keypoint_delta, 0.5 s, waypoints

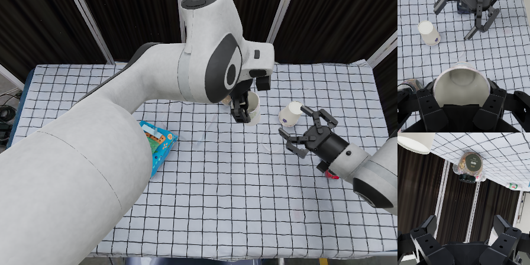R 263 666 289, -64 21 74, -72 19 -67, 85. L 119 584 291, 36 93 -11, -15 -6 -99, 65. Camera 858, -1 94 35, 100 1 0

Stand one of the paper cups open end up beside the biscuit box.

R512496486497501497503499503 L445518464505503516475505508
